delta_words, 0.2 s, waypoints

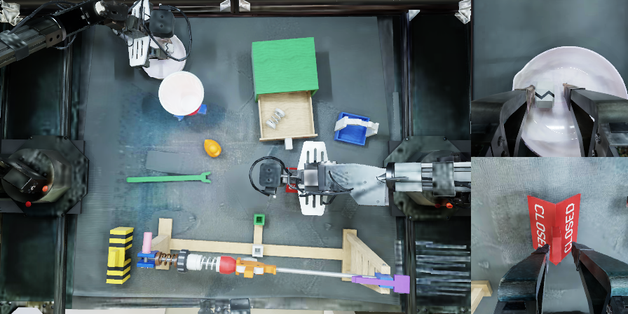R 154 793 5, 0 100 0, 5 0 100, 22. L -189 820 333, 50 87 -2, -5 1 -100, 29. Camera 846, -2 100 7, 100 2 0

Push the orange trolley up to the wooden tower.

R tipaway 0 open 1 L left 1 up 2 away 1 tipaway 0 open 1
